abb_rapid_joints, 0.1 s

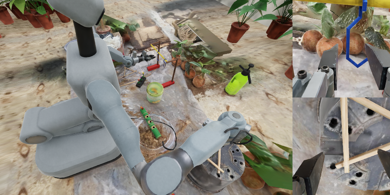R joints 12 17 -49 84 -15 13 -83, 469 -524 392, 7 -16 -98, 91 42 0, 65. L joints 69 -27 3 -84 -69 -33 -12, 547 490 315, 99 9 -12, 10 -99 9, 31. Camera 61 -565 1149, 21 56 -80, 94 -35 0
T_ROB_R: MoveAbsJ [12.4,16.9,-49.2,84.3,-14.7,12.5,-83.2], vmax, fine, tool0;
T_ROB_R: g_MoveTo 65.0;
T_ROB_L: MoveAbsJ [68.9,-26.5,2.9,-83.8,-68.9,-33.4,-11.8], vmax, fine, tool0;
T_ROB_L: g_MoveTo 31.3;

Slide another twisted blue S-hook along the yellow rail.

T_ROB_R: g_MoveTo 64.4;
T_ROB_L: MoveAbsJ [65.1,-31.3,1.3,-79.0,-66.5,-29.6,-9.4], vmax, fine, tool0;
T_ROB_L: g_MoveTo 23.4;
